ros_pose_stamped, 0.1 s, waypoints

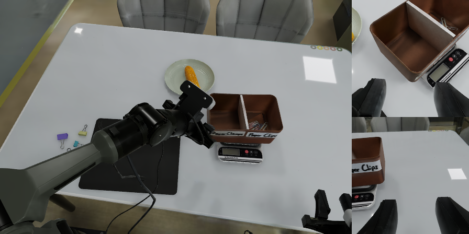R 191 -289 177, 95 0 -32, 1 -100 3, 36. L 327 29 196, 54 -43 -73, -63 -78 -1, 45. Camera 4 35 733, 52 9 -85, 18 -98 0
right_pose: {position: {x: 0.1913, y: -0.2891, z: 0.1768}, orientation: {x: 0.812, y: 0.014, z: 0.583, w: 0.008}}
right_gripper: {position: 0.0361}
left_pose: {position: {x: 0.3270, y: 0.0285, z: 0.1955}, orientation: {x: 0.876, y: -0.311, z: 0.349, w: 0.121}}
left_gripper: {position: 0.0451}

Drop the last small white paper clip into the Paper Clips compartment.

finished: true
